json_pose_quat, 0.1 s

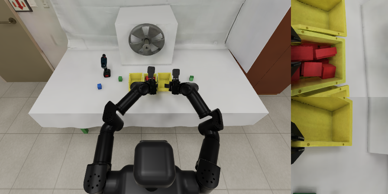R 714 -201 69, 77 -3 -64, -4 -100 0, 10. L 708 -5 84, 76 11 -64, 6 -99 -10, 36. Camera -94 18 923, 62 0 -78, -1 -100 -1
{"right": {"position": [0.714, -0.201, 0.069], "rotation": [0.007, 0.906, -0.018, 0.424], "gripper": 0.010}, "left": {"position": [0.708, -0.005, 0.084], "rotation": [0.060, -0.905, -0.006, -0.420], "gripper": 0.036}}

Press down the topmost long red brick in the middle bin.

{"right": {"rotation": [0.008, 0.906, -0.017, 0.423], "gripper": 0.000}, "left": {"position": [0.708, -0.005, 0.083], "rotation": [0.061, -0.906, -0.006, -0.419], "gripper": 0.034}}
